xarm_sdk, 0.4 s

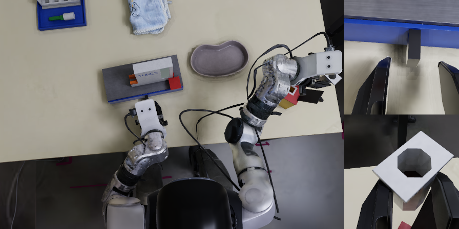R 294 -373 170, -11 -90 -43, -99 12 1, 26. L 282 88 30, 79 11 -60, 13 -99 -1, 36. Camera 114 31 921, 15 -1 -99, -7 -100 0
right.set_servo_cartesian([293.9, -373.3, 169.9, 178.7, -64.8, -95.6])
right.set_gripper_position(271)
left.set_servo_cartesian([282.5, 87.6, 30.0, -179.4, -53.0, 7.1])
left.set_gripper_position(381)

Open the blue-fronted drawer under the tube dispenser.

right.set_servo_cartesian([293.8, -373.4, 169.9, 178.7, -64.8, -95.7])
right.set_gripper_position(0)
left.set_servo_cartesian([294.7, 91.0, 24.9, -179.2, -53.4, 7.4])
left.set_gripper_position(373)
